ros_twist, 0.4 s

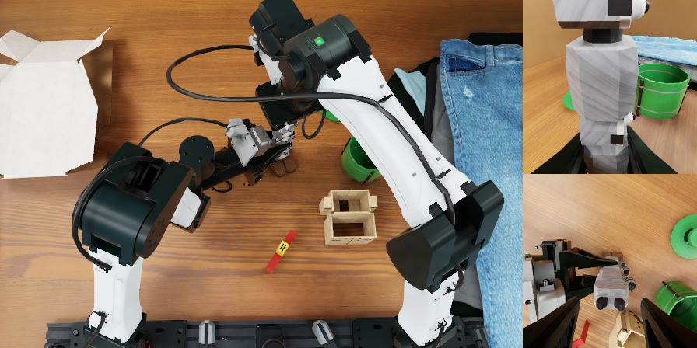R 366 -25 206, 20 9 -98, 43 -90 1, 49. L 360 -26 90, 45 -89 -9, -89 -45 0, 27. Camera 29 35 866, 32 -3 -95, -1 -100 2

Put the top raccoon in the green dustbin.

right_twist: {linear: {x: 0.005, y: 0.003, z: -0.056}, angular: {x: -0.02, y: 0.02, z: -0.01}}
right_gripper: {position: 0.050}
left_twist: {linear: {x: -0.002, y: 0.004, z: -0.005}, angular: {x: 0.00, y: 0.03, z: -0.01}}
left_gripper: {position: 0.021}
